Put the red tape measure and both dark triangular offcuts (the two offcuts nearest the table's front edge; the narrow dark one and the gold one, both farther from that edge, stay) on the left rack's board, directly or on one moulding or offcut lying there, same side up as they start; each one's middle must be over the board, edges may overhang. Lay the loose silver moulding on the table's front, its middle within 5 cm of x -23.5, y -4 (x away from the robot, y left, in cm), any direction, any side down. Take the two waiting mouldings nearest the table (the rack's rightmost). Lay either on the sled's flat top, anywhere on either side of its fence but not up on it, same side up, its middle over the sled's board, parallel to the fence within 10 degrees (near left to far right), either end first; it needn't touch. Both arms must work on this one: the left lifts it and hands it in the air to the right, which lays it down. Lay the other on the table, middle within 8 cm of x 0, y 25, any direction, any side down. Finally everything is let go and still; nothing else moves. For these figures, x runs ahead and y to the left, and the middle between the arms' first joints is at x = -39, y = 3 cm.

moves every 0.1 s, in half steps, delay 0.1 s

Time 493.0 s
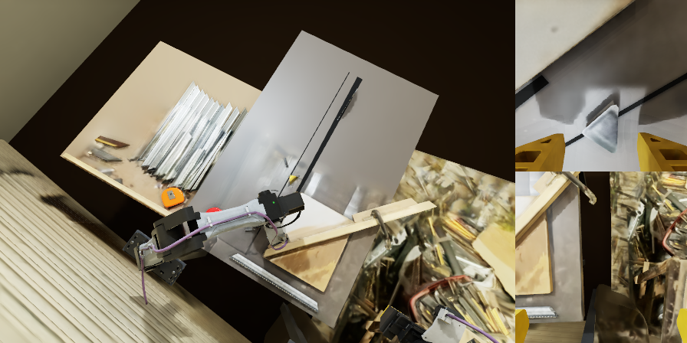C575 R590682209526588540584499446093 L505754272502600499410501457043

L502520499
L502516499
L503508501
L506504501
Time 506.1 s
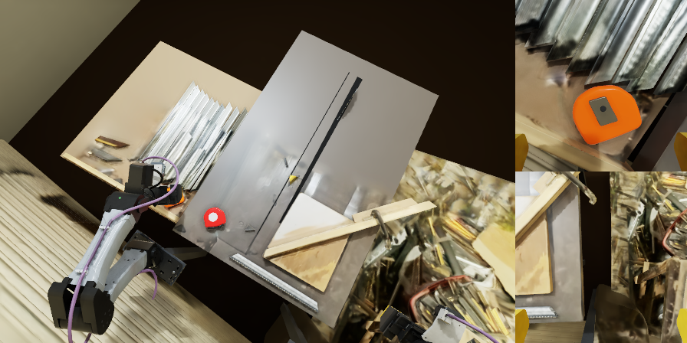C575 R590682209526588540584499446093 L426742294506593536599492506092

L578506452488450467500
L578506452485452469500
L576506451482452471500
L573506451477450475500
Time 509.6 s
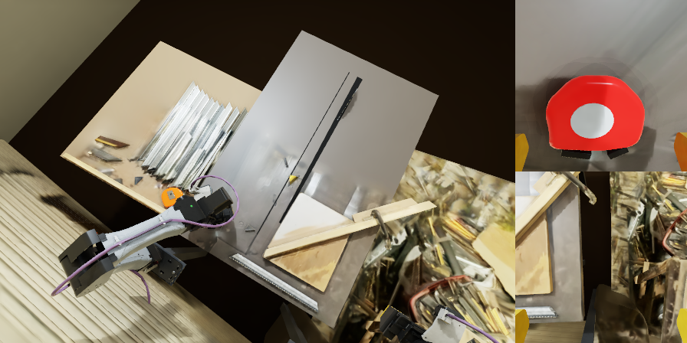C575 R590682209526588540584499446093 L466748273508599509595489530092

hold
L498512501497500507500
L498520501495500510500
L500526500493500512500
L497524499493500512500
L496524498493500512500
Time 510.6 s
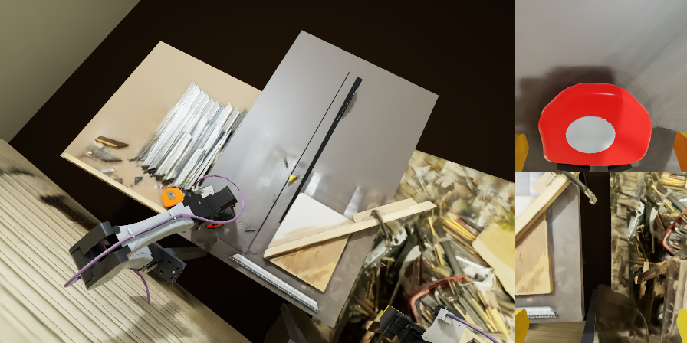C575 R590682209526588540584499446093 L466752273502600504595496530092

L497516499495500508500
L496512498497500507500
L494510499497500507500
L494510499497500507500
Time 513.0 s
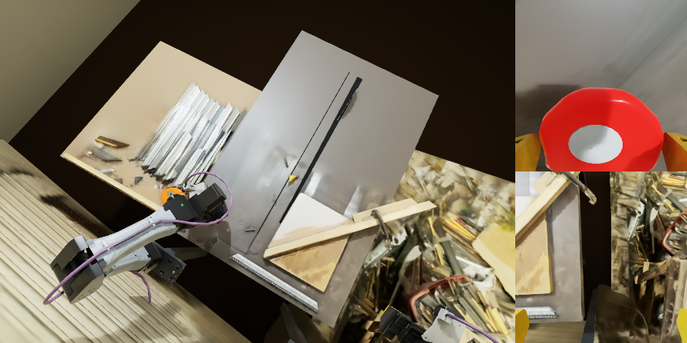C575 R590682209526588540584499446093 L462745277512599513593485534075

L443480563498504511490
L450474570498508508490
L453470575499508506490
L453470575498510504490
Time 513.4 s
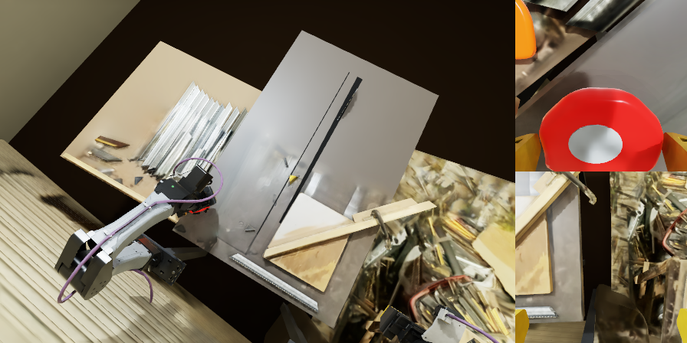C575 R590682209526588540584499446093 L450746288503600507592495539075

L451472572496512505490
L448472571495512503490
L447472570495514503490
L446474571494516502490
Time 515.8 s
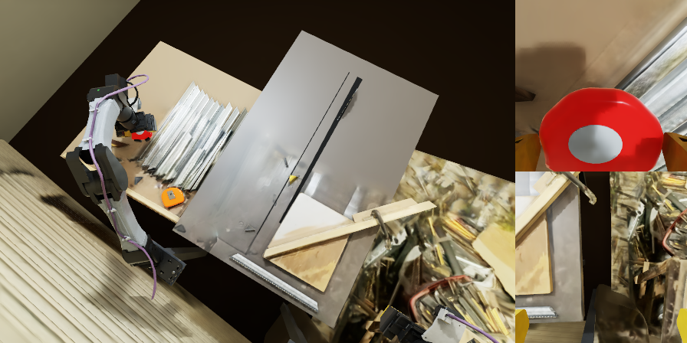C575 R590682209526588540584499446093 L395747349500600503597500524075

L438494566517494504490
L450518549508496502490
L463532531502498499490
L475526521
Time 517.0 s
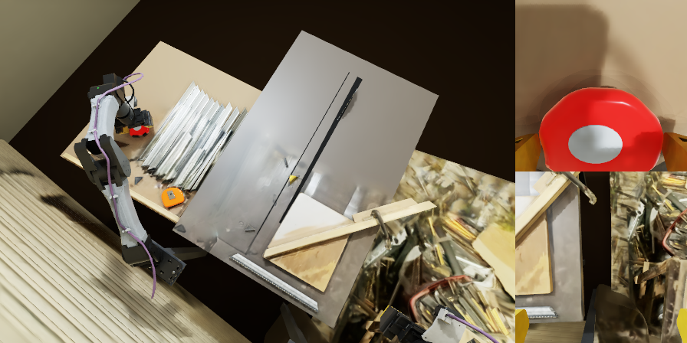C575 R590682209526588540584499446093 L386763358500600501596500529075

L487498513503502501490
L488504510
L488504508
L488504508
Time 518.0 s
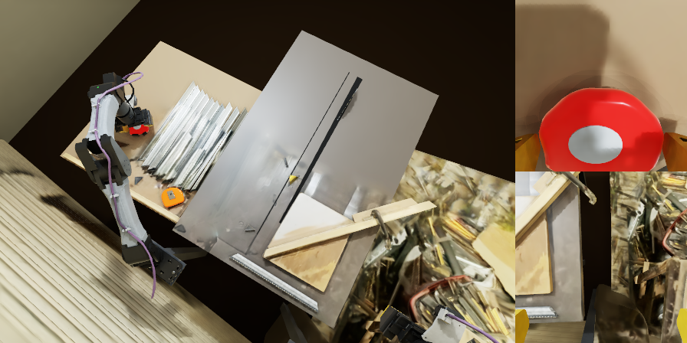C575 R590682209526588540584499446093 L385764359500600501596500528091

L493492504
L496486505
L499486506
L498490501
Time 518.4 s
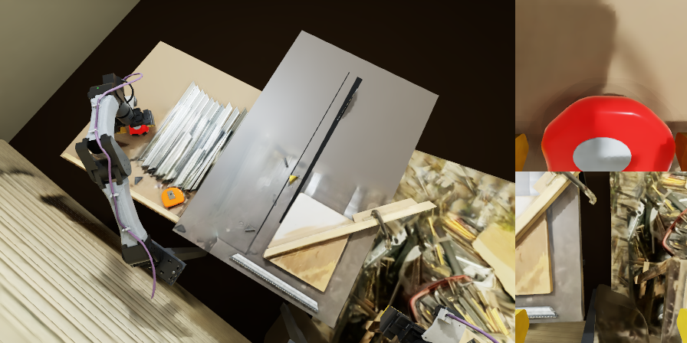C575 R590682209526588540584499446093 L385765359500600501596500528092

L498490501
L498490501
L498490501
L500492500
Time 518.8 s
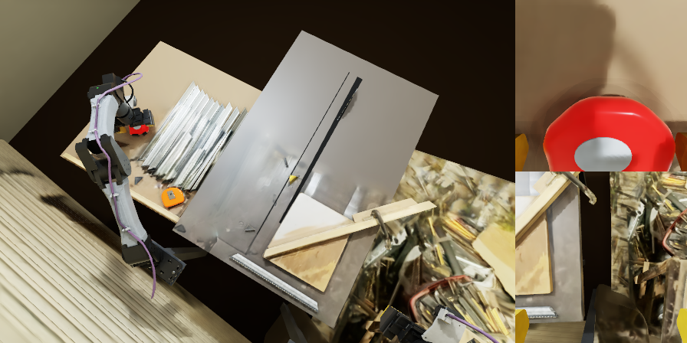C575 R590682209526588540584499446093 L384764360500600501596500527092

L502492499
L502494499
L500494500
L500494500
L501494502
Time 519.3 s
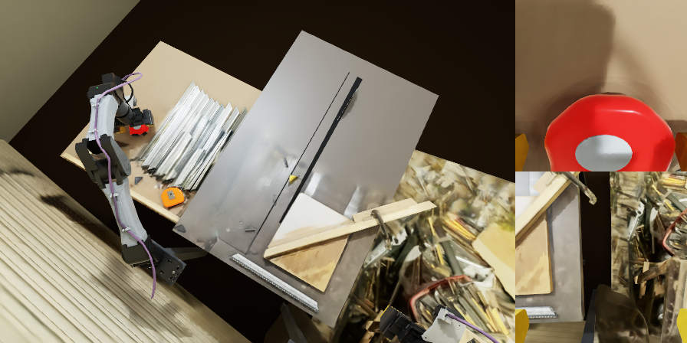C575 R590682209526588540584499446093 L385764359500600501596500527092

L501496502
L501496502
L499496503
L501496502
L501496502
L499496503
L499496503
L499496503
L501496502
L501496502
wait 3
L499496503
hold
L499470503506500501500
L499444503510500501500
L501420502514500503500
L502408496517500504500
L516420480511504502500
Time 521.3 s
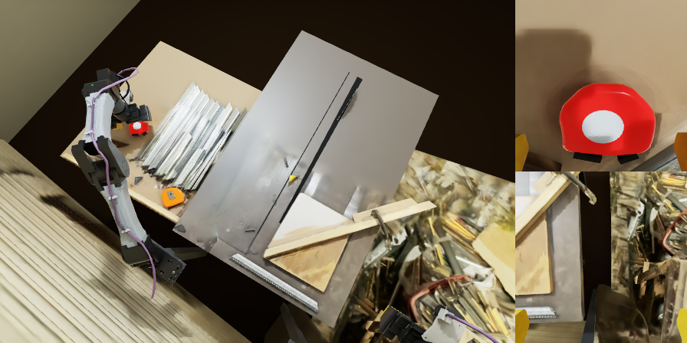C575 R590682209526588540584499446093 L384754361498600507596500527092

L528438470506506501500
L547472458500514500500
L558496450494518499500
L575512450493526500500
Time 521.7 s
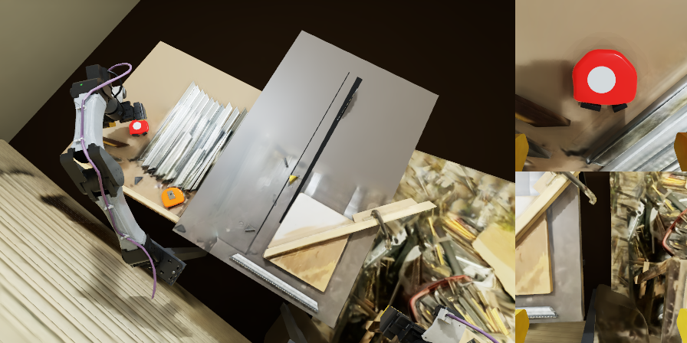C575 R590682209526588540584499446093 L386742355497599511596500526092

L580516454494528499500
L576516456497530499500
L572512456500528500500
L570512457501530502460
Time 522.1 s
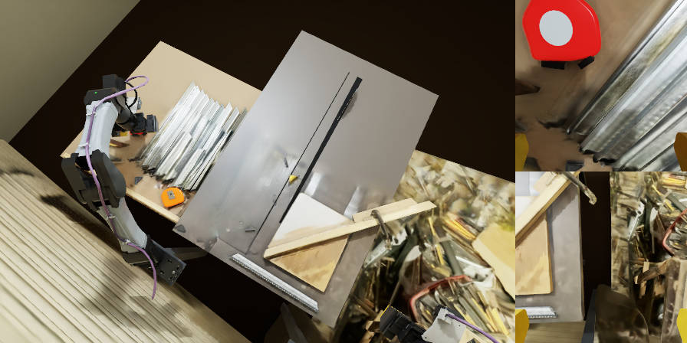C575 R590682209526588540584499446093 L398742345499600506599500514092

L572512456503530501460
L573514455503532501470
L572514453503532501491
L571514455504534502495
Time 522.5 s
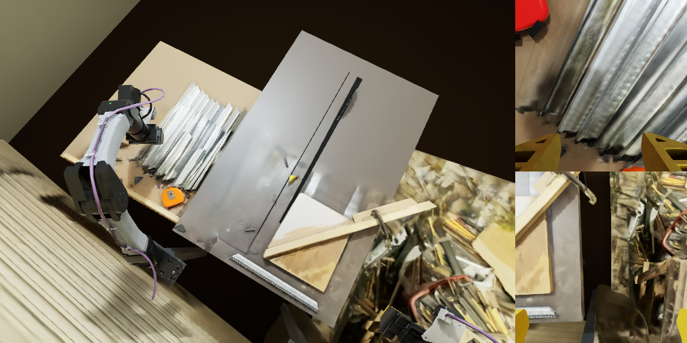C575 R590682209526588540584499446093 L410741336500600506600500500046

L570516453506534501500
L571516452506536501500
L568518451506536501500
L570516453507536500500
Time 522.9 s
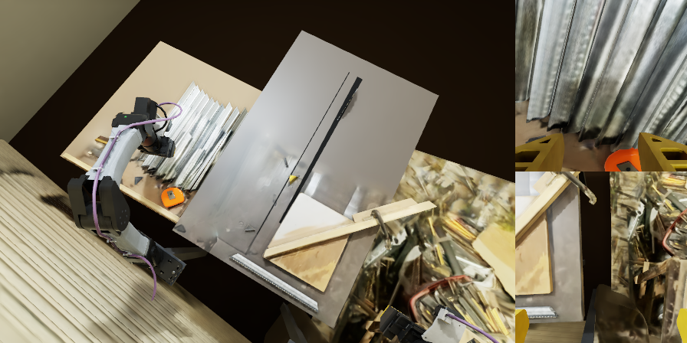C575 R590682209526588540584499446093 L421741326501600507599500483044

L568518451507538500500
L568518451508538502500
L570518450510540501500
L571518452510542501500
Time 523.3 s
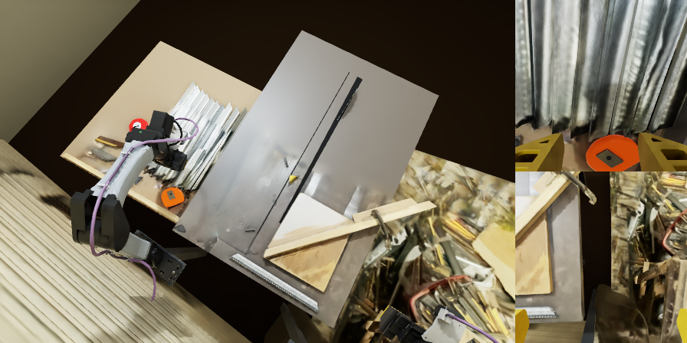C575 R590682209526588540584499446093 L433741315503599510593501463044

L568516451510542501500
L567516452507540500500
L567518449503538501500
L566520448501536502500
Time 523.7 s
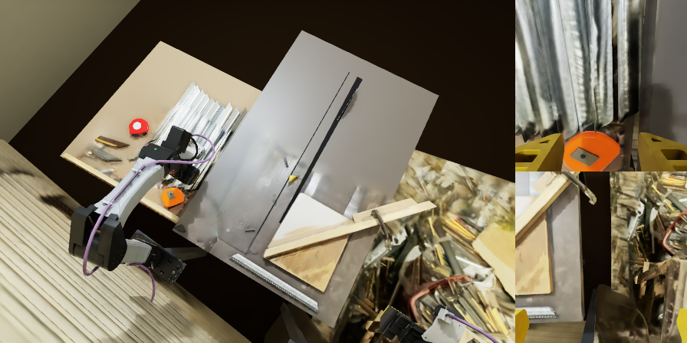C575 R590682209526588540584499446093 L443741307506599513584502446044

L565520446501536502500
L566520443499536503500
L564518444499536503500
L564520444499538503500
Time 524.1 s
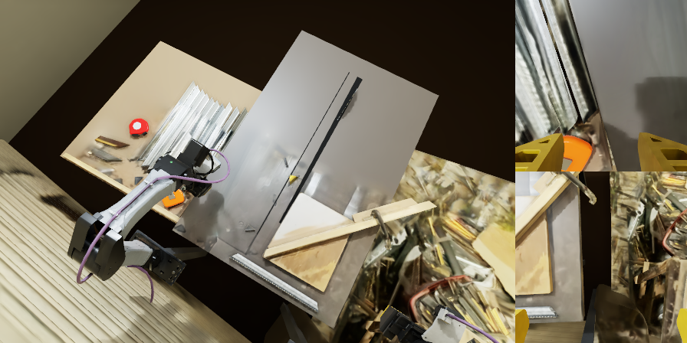C575 R590682209526588540584499446093 L454741298509599512572502431044

L562520441499538503500
L562520441499538503500
L563520443499536503500
L563520443499536503500
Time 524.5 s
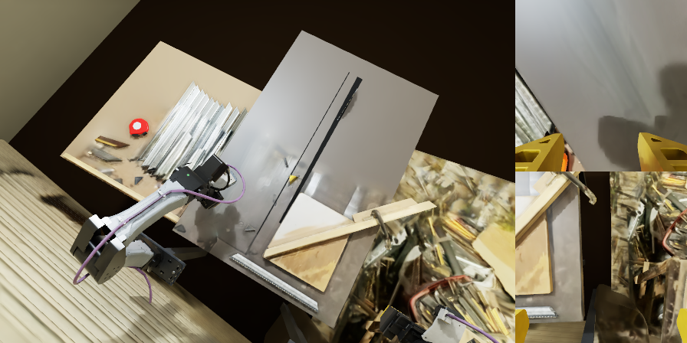C575 R590682209526588540584499446093 L465742288511599510557502418044

L564520444499536503500
L567520445499536503500
L571522447499534503500
L576522451499534503500
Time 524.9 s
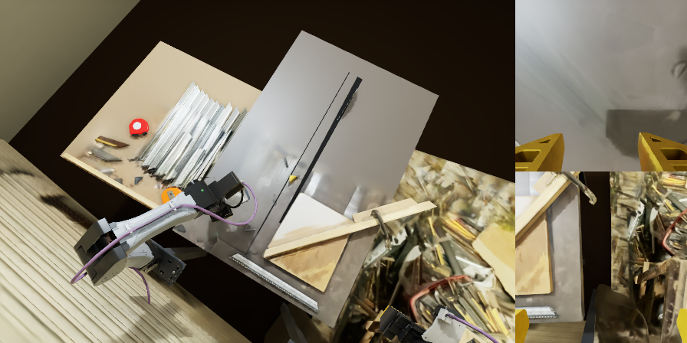C575 R590682209526588540584499446093 L474742278512599508540502409044

L576524451499532503500
L556522469501522502500
L549526473500520504500
L544530476500518504500
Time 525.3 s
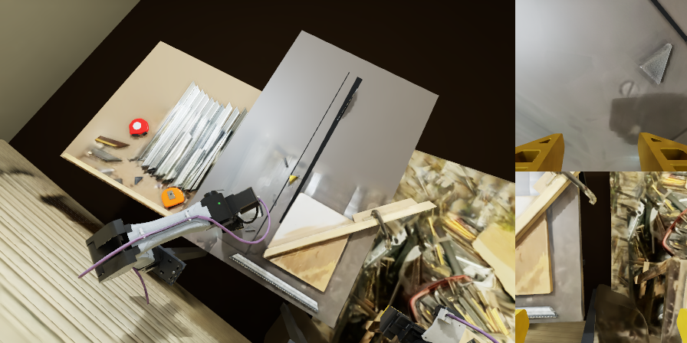C575 R590682209526588540584499446093 L483742270513599506526502403044

L548532474499518506500
L536532479499516506500
L532530484499512506500
L529532486499510506500
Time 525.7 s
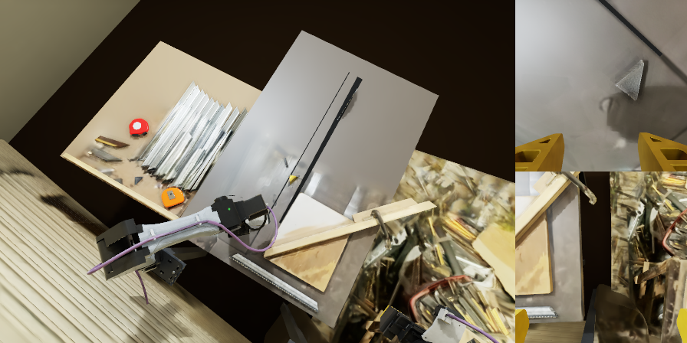C575 R590682209526588540584499446093 L488744266512599504519502402044

L526532485500510507500
L525534487500510507500
L523532488500508507500
L521532489499508506500
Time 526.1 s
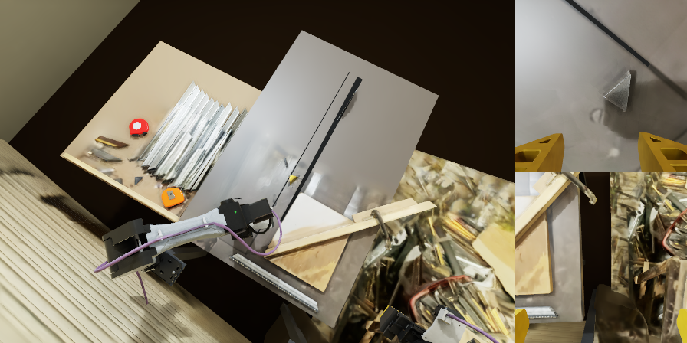C575 R590682209526588540584499446093 L490745264511599503515502401044

L521532489499508506500
L518532491500508504500
L515528493500506504500
L514526496500506504500
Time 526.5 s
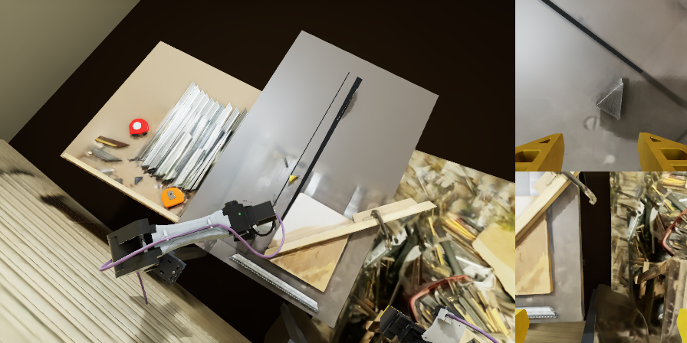C575 R590682209526588540584499446093 L492747263510599503513501401044

L512526497500504504500
L511526498500504504500
L509526496500504504500
L508522497
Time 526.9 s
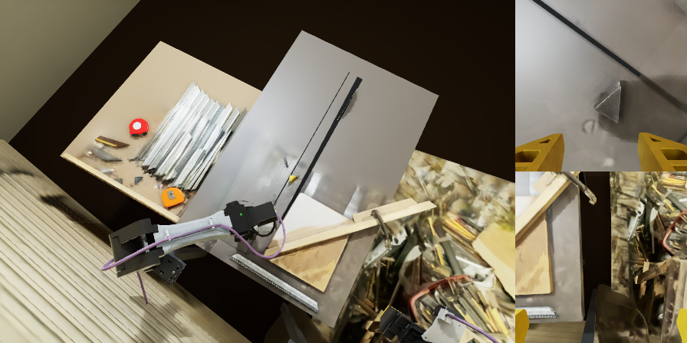C575 R590682209526588540584499446093 L492748262509600502512501401044

L507512500
L507502503
L504500502
hold
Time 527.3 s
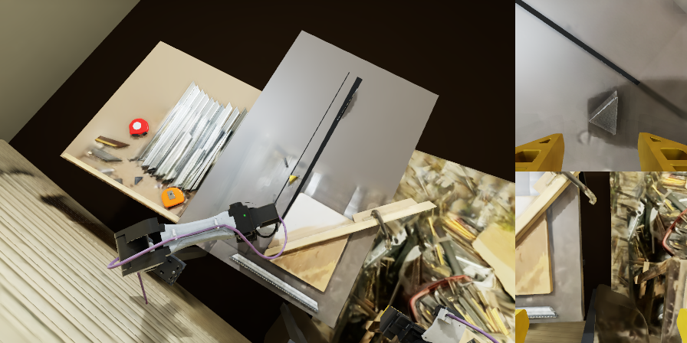C575 R590682209526588540584499446093 L493750262509600502511501401044

hold
L496502500
L496502500
L496502500
hold
L496512498498502504500
L496520498497504507500
L497526495498504508500
L498518497499504506500
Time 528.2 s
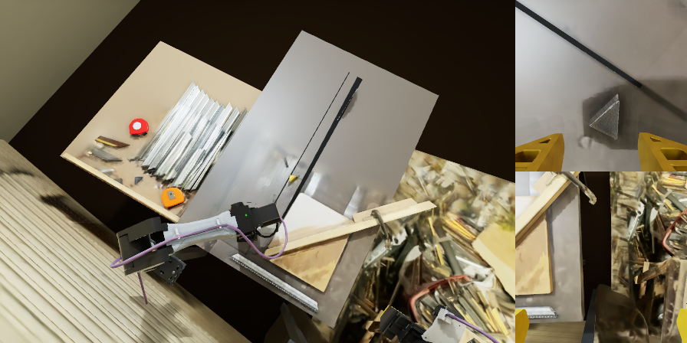C575 R590682209526588540584499446093 L493752262507600502510501401044

L502512499498502504500
L503510501
L503514501498500504500
L502516499499500506500
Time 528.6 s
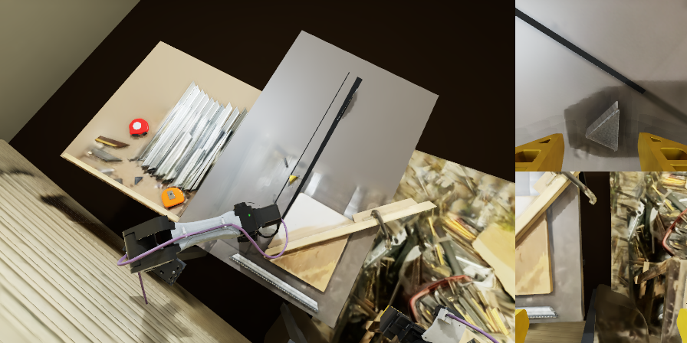C575 R590682209526588540584499446093 L492755262504600501509500400044

L503512501
L503506501
hold
L502500499500500500495
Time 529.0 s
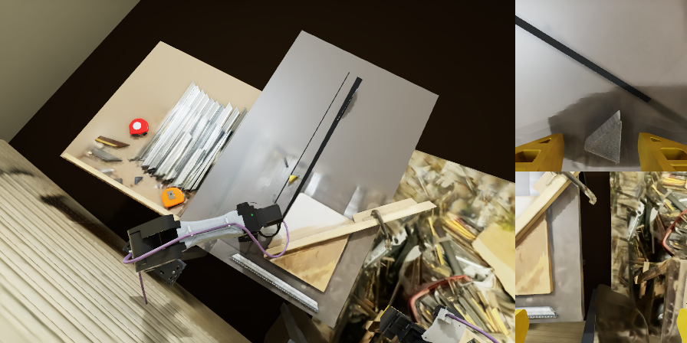C575 R590682209526588540584499446093 L492757262502600500509500400044

L502500499500500500495
L502500499498500501495
L502500499498500501495
L499500498498500501495
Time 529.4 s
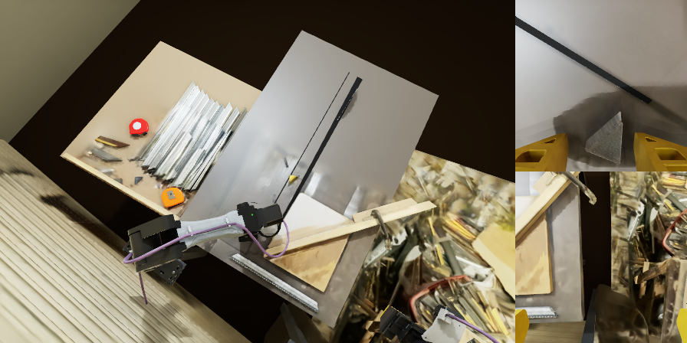C575 R590682209526588540584499446093 L493757262502600501509500400038

L496500498498500501495
L496500498498500501495
L496500498498500501495
L496500498498500501495
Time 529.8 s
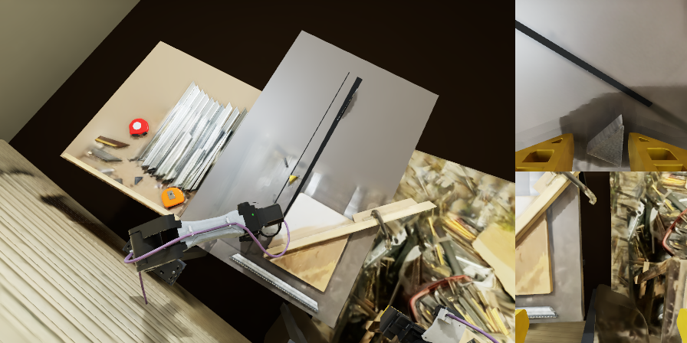C575 R590682209526588540584499446093 L493757262502600501509501400030

L496500498498500501495
L496500498498500501495
L496500498498500501495
L496500498498500501495
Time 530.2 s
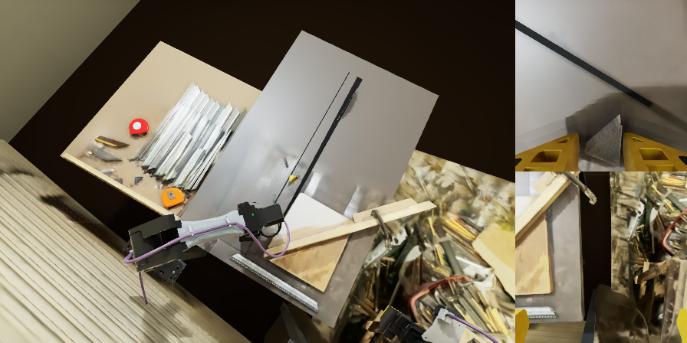C575 R590682209526588540584499446093 L493757262502600501509501400023

L496500498498500501495
L496500498498500501495
L496500498498500501495
L496500498498500501508
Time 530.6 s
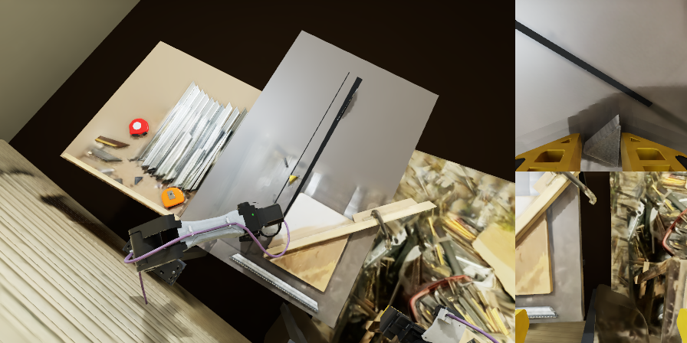C575 R590682209526588540584499446093 L493757262502600501509501400021

L496500498
L496500498
L496500498
L496500498
L496500498
L496500498
hold
L496500498
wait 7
L497484499502500496500
L499468498503500491500
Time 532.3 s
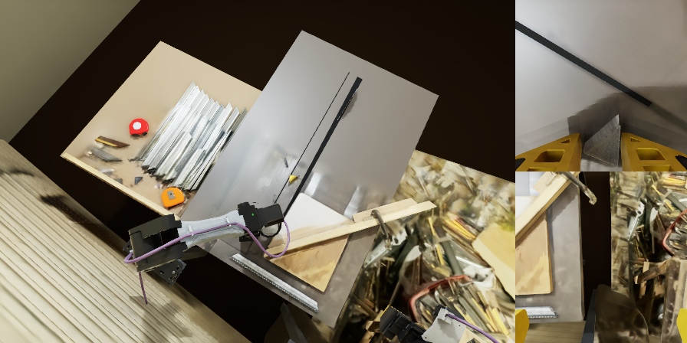C575 R590682209526588540584499446093 L493757262502600500508500400021

L500454500506498487500
L509442506509498480500
L515452509509498480500
L514470510507498486500
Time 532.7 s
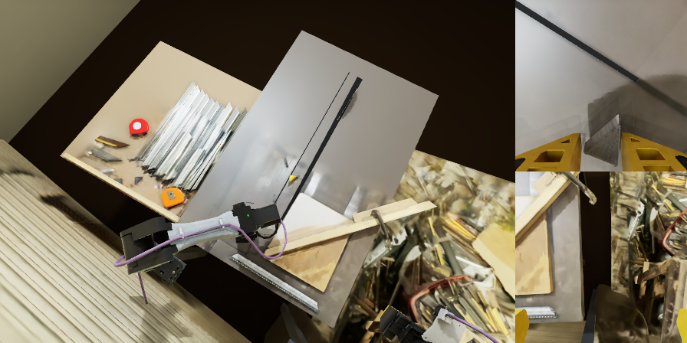C575 R590682209526588540584499446093 L492751261506600500508500400021

L511488510506498491500
L510492508506498491500
L513492509506500491500
L514490510506498491500
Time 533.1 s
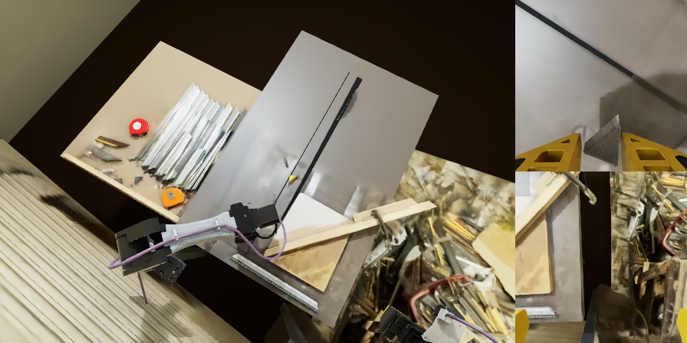C575 R590682209526588540584499446093 L491751260505600500508499400021

L518488512508498490500
L516488511508498490500
L515492509506500491500
L511496510506500494500
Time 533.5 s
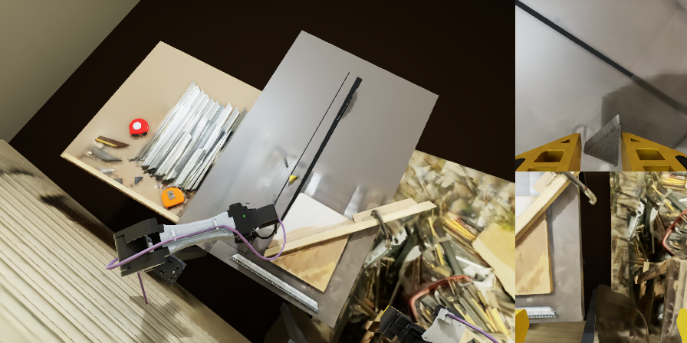C575 R590682209526588540584499446093 L493749261509600501508500400021

L504500507
L500502504
L498502504
hold
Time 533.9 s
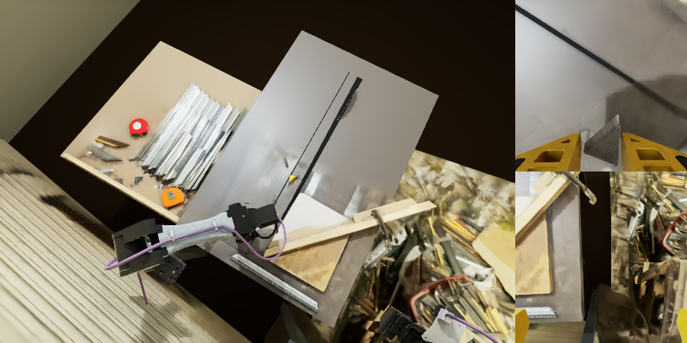C575 R590682209526588540584499446093 L493749261510599502508501400021

hold
hold
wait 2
L477492508500494500500
L454484518501488497500
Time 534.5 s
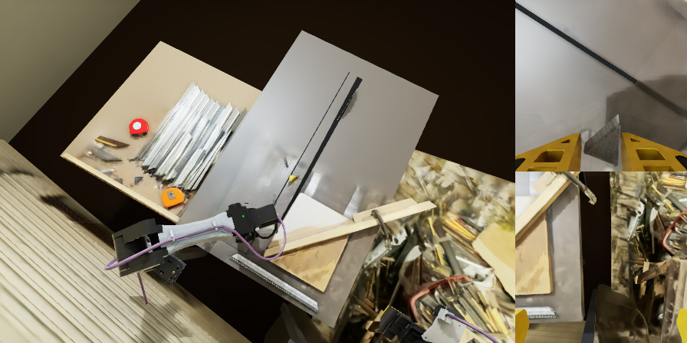C575 R590682209526588540584499446093 L493749262510599503509502400021

L434476523502484496500
L426474533503480493500
L425482534505488492500
L422490534507498493500
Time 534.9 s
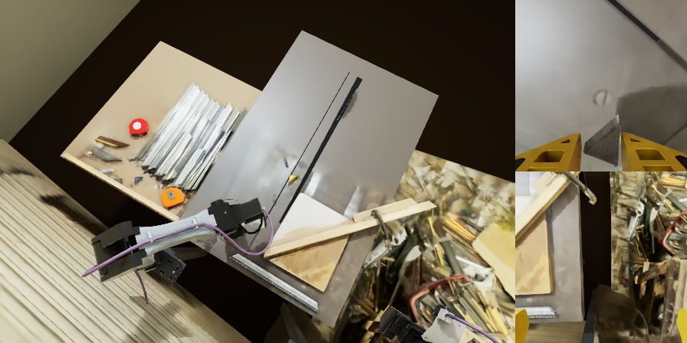C575 R590682209526588540584499446093 L483745265513599505517503401021

L423498533510506494500
L427498535512510492500
L431500537515512490500
L432498539517510489500
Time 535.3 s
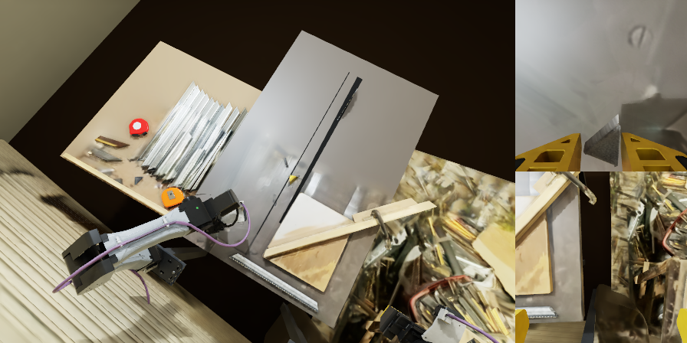C575 R590682209526588540584499446093 L467745271516598510519507402021

L432498539521510489500
L435498539522508490500
L433498541525506491500
L433498541526502493500
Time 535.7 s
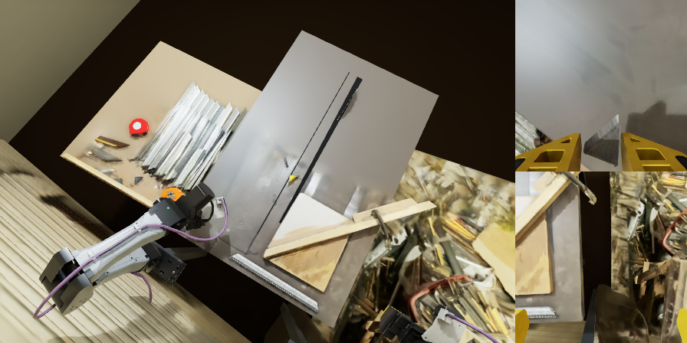C575 R590682209526588540584499446093 L455745275521596519520514403021

L432498542529500493500
L432496542531498497500
L433496543528494499500
L433496543525488503500
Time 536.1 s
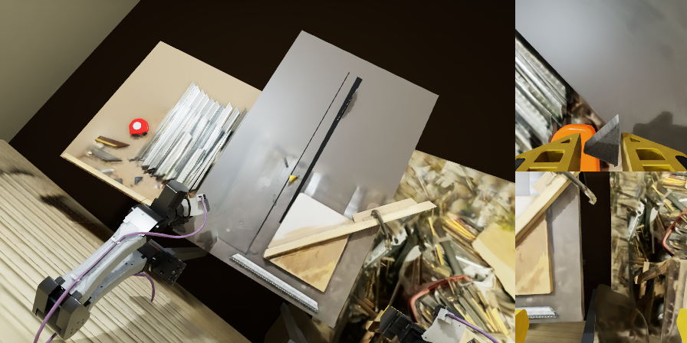C575 R590682209526588540584499446093 L442745281522592533527527408021

L431496544517478504500
L430496543509470503500
L426496543504464502500
L426498543498462501500
